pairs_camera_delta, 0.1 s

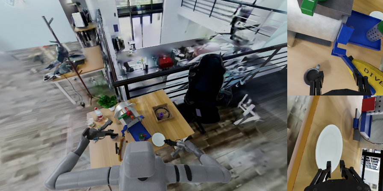R 235 504 1181, -79 6 61, -41 -79 -46, 19. L -288 373 1086, 52 23 82, 76 30 -57, 66. Camera 1292, -1 -65 -76

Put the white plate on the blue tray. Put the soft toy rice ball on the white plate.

R: position x=+25 y=+18 z=+13 rotation rx=+4.8 ry=+2.5 rz=-1.6 grip=-1 | L: position x=-35 y=+13 z=+10 rotation rx=-2.1 ry=-4.5 rz=-4.0 grip=+4
